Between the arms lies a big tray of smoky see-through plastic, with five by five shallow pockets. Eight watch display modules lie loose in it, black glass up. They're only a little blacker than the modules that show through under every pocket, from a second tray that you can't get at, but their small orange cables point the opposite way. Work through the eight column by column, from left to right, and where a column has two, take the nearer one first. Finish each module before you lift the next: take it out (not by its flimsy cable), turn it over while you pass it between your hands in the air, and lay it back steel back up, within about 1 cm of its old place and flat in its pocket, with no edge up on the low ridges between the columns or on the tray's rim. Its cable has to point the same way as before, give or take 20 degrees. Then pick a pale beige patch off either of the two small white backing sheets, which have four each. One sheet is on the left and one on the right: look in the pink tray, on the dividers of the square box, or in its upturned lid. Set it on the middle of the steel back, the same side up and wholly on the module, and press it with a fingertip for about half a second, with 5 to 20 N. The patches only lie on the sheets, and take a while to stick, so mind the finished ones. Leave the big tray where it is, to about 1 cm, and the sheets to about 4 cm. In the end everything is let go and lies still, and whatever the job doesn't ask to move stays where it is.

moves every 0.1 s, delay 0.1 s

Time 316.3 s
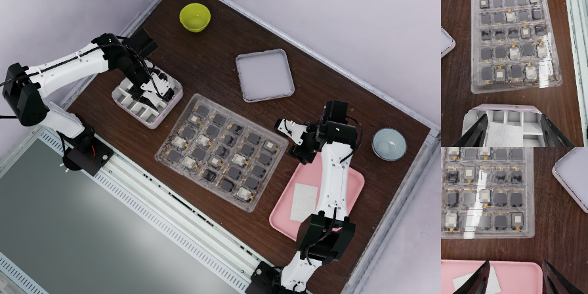C574 R554758327464591520549500587064 L456756362547582467442500418064

done
